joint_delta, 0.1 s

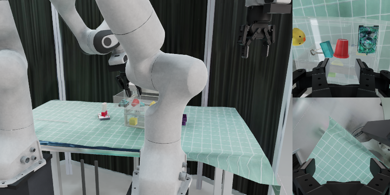R joints -30 -41 -18 -142 -13 102 56, 203 -528 373, -1 -1 -100, -61 79 0, 85. L joints -57 -9 15 -152 -2 158 105, 355 -75 183, 16 -21 -97, 17 97 -18, 41. Camera -732 -339 468, 95 18 -26, 19 -98 0

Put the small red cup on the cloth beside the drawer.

L494538499505488531505500
